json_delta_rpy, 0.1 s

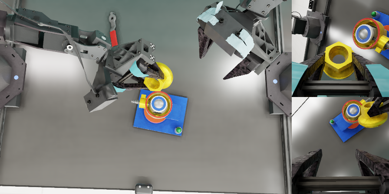R -29 -141 298, -42 28 -86, 71 70 -11, 61. L -50 -15 230, -23 -78 -59, -27 63 -73, 44. Camera -194 5 811, 18 -1 -98, 3 -100 1

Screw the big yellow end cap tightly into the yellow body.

{"right": {"position": {"x": -4.4, "y": 3.0, "z": -2.8}, "rotation": {"roll": 0.8, "pitch": -3.4, "yaw": 2.2}, "grip": 0.99}, "left": {"position": {"x": -1.4, "y": 0.0, "z": -0.5}, "rotation": {"roll": 2.4, "pitch": 3.2, "yaw": -0.5}, "grip": 0.51}}
